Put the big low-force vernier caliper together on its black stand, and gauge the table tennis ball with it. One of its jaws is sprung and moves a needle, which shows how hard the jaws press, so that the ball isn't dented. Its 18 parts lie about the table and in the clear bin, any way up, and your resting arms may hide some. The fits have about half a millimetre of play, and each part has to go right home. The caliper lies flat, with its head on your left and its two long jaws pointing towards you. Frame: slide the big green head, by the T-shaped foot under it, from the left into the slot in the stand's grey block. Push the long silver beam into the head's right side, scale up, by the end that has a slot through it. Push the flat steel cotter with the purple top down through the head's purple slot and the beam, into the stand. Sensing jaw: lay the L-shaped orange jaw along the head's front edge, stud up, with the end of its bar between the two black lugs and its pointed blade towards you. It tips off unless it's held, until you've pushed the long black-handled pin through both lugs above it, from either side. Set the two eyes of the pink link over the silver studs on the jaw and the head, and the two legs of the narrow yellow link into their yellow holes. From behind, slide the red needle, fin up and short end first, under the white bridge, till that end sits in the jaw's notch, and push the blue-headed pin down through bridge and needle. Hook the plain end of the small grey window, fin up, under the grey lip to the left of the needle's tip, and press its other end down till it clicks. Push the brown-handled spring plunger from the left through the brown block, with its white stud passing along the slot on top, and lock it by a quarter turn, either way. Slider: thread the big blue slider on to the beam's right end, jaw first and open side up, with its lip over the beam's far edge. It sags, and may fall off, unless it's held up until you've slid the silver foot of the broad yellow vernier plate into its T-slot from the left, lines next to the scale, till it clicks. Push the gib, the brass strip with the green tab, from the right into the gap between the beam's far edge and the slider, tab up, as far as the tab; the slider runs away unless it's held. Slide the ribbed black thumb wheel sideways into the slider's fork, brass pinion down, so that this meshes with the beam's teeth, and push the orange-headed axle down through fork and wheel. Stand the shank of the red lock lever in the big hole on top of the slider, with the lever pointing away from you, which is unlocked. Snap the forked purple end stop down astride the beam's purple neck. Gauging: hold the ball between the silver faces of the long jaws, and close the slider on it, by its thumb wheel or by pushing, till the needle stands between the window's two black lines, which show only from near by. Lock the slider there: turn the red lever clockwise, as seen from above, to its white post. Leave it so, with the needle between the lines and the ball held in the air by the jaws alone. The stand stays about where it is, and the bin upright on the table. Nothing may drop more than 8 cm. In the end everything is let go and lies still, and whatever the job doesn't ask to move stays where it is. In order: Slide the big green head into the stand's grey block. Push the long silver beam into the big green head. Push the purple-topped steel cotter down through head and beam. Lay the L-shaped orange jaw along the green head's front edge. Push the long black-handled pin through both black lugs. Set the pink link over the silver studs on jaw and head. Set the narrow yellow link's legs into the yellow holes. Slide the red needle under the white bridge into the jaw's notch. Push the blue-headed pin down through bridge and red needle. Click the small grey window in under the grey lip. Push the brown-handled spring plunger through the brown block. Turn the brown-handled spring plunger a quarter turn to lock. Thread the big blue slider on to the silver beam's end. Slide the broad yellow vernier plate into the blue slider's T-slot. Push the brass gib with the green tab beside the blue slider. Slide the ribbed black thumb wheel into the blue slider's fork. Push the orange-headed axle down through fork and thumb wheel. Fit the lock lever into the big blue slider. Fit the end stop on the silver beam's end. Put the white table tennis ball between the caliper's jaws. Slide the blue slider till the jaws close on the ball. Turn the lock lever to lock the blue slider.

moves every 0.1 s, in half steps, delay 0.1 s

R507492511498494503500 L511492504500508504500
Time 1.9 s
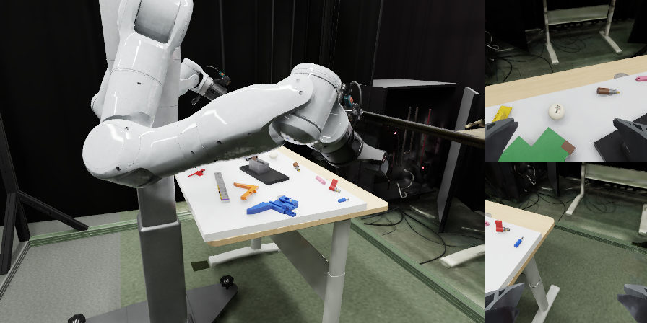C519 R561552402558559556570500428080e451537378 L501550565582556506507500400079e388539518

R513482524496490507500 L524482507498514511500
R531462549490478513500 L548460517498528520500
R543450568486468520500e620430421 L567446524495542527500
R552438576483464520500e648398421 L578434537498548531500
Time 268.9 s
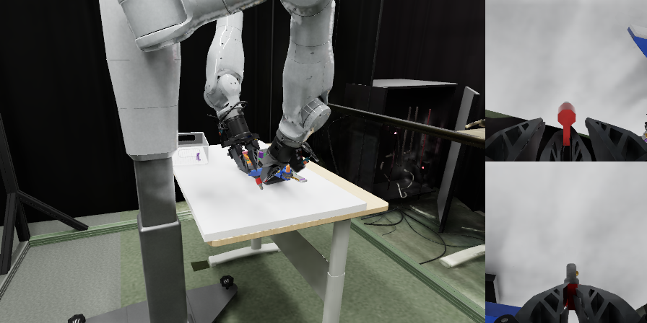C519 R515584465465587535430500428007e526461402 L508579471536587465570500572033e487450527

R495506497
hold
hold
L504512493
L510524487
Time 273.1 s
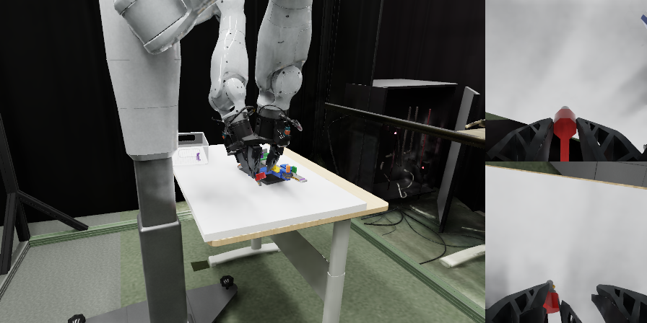C519 R513572455489598513412496452040e520445399 L511581470534588468566503575017e488453527

R501496503 L531452530498466522490
R502498504 L545470541499452525490
L555482552501442529490
L558490556503438530490
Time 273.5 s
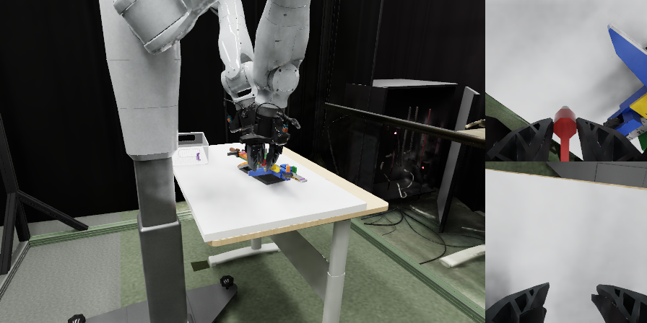C519 R512572455490599512412497453040e520444399 L517573478524594477538513592017e483446534

L560494555505434526490
L556498555509434524490
L555498556512436523490
L552500550512440519490
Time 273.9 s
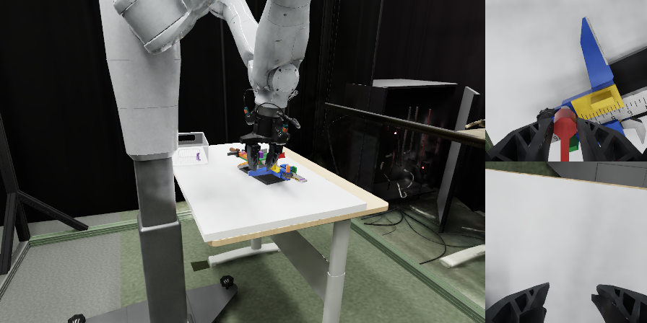C519 R512572456490599512412497453040e520444399 L527573491511599492487510599017e483448535

L550502544512444514490
L538508534510458511490e519522472
L531514526508468507490e518522474
L516520519507482504490
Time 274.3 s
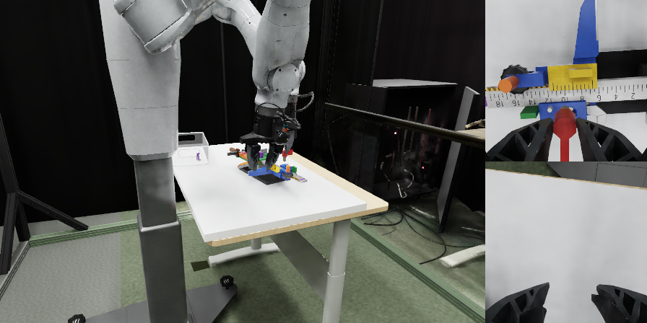C519 R512572456490599512412497453040e520444399 L535573500502600502451499587017e487453531

L508522507503494502490
L500514500
L499506497
hold
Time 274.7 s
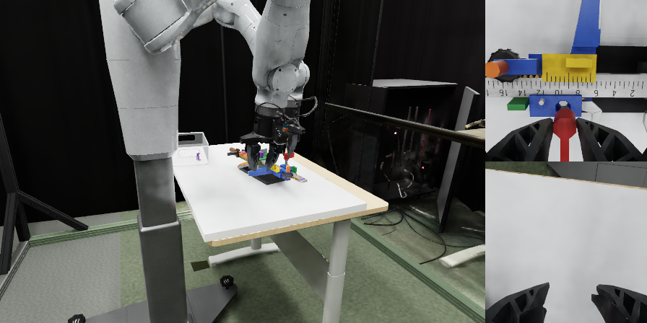C519 R512572456490599512412497453040e520444399 L537576502500600504447496584017e488456529

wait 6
L502502501
L502504501498500499490
L502508501
L501508503
